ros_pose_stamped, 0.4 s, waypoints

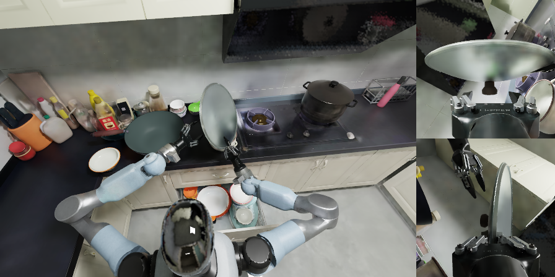R 544 -173 188, 67 40 62, -23 -68 69, 13. L 564 -54 269, 67 -74 2, -33 -33 -89, 76. Camera -104 -55 933, 66 -3 -75, -9 -100 -3
right_pose: {position: {x: 0.5444, y: -0.1726, z: 0.1881}, orientation: {x: 0.300, y: 0.317, z: 0.867, w: 0.243}}
right_gripper: {position: 0.0133}
left_pose: {position: {x: 0.5636, y: -0.0537, z: 0.2694}, orientation: {x: -0.401, y: 0.572, z: -0.710, w: 0.092}}
left_gripper: {position: 0.0759}

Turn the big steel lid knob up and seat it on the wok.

right_pose: {position: {x: 0.5424, y: -0.1687, z: 0.1900}, orientation: {x: 0.293, y: 0.309, z: 0.873, w: 0.239}}
right_gripper: {position: 0.0000}
left_pose: {position: {x: 0.5690, y: -0.0565, z: 0.2728}, orientation: {x: -0.402, y: 0.571, z: -0.710, w: 0.096}}
left_gripper: {position: 0.0748}
